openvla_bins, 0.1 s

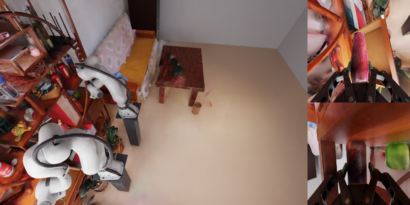R -787 -188 1812, -64 -33 70, -74 52 -43, 74. L -758 645 1145, -42 16 89, 77 59 26, 61. Camera 1499, 0 -63 -78

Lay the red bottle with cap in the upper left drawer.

128 128 128 128 128 128 209 127 129 133 132 132 119 56
